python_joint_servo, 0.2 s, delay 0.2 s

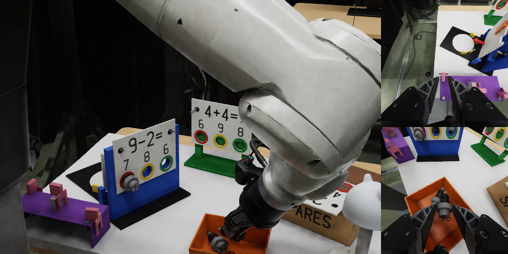R joints -109 -32 74 -86 14 3 39, 282 -307 62, 29 49 -82, 87 -50 0, 34. L joints 60 -33 -1 -124 -91 1 68, 264 150 125, 46 0 -89, 1 -100 0, 20. Camera -434 -465 611, 86 30 -42, 33 -94 0
right.servo_j([-1.911, -0.556, 1.292, -1.509, 0.250, 0.053, 0.687])
right.gripper.move(0.034)
left.servo_j([1.047, -0.572, -0.012, -2.163, -1.589, 0.019, 1.186])
left.gripper.move(0.020)

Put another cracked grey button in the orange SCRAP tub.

right.servo_j([-1.871, -0.590, 1.265, -1.457, 0.224, 0.028, 0.692])
right.gripper.move(0.000)
